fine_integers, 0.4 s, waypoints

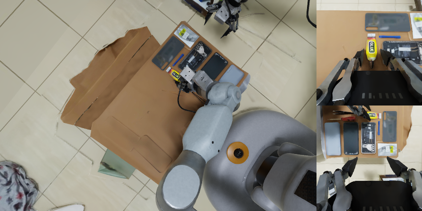R 485 -350 112, 5 40 -92, 99 -12 0, 83. L 502 -138 14, 56 -7 -82, -12 -99 1, 47. Camera 476 66 966, 3 -5 -100, -83 -55 0
48547,-34967,11202,-21171,-18817,-4445,8273,50233,-13776,1443,29539,-1750,9218,4729

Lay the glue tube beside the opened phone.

48533,-34954,11198,-21160,-18813,-4440,8359,50191,-13442,2383,29543,-1736,9228,4920
